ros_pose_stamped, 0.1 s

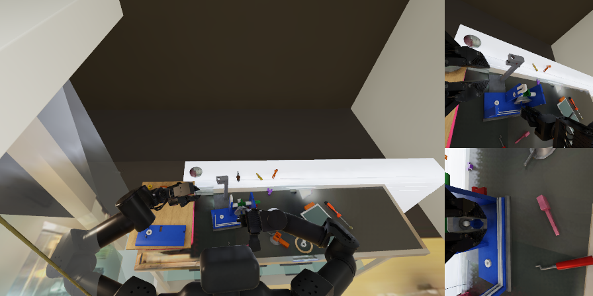R 437 -123 84, 50 6 -86, -12 99 0, 19. L 466 110 287, 47 -55 -69, -88 -20 -44, 22. Camera -85 24 1179, 68 -4 -73, -3 -100 2
right_pose: {position: {x: 0.4367, y: -0.1234, z: 0.0845}, orientation: {x: -0.056, y: 0.963, z: 0.018, w: 0.262}}
right_gripper: {position: 0.0192}
left_pose: {position: {x: 0.4659, y: 0.1099, z: 0.2865}, orientation: {x: 0.668, y: -0.629, z: 0.394, w: 0.043}}
left_gripper: {position: 0.0219}

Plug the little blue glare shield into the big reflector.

right_pose: {position: {x: 0.4364, y: -0.1245, z: 0.0845}, orientation: {x: -0.062, y: 0.960, z: 0.025, w: 0.273}}
right_gripper: {position: 0.0000}
left_pose: {position: {x: 0.4661, y: 0.1098, z: 0.2866}, orientation: {x: 0.669, y: -0.629, z: 0.394, w: 0.043}}
left_gripper: {position: 0.0223}
